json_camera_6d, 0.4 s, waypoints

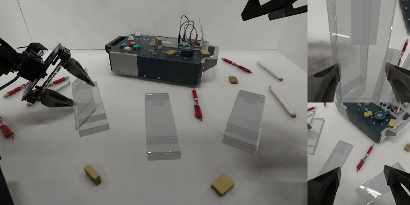R 174 -142 289, -41 21 89, 87 -22 45, 68. L -191 -27 469, 63 43 65, 68 -71 -19, 66. Camera 312, 0 -81 -59
{"right": {"position": [0.174, -0.142, 0.289], "rotation": [-0.287, -0.954, 0.090, 0.865, -0.218, 0.451], "gripper": 0.068}, "left": {"position": [-0.191, -0.027, 0.469], "rotation": [-0.375, -0.561, 0.738, 0.679, -0.708, -0.194], "gripper": 0.066}}

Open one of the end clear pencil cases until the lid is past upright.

{"right": {"position": [0.174, -0.142, 0.289], "rotation": [-0.287, -0.954, 0.090, 0.865, -0.218, 0.451], "gripper": 0.068}, "left": {"position": [-0.199, -0.025, 0.460], "rotation": [-0.397, -0.541, 0.741, 0.510, -0.801, -0.312], "gripper": 0.059}}
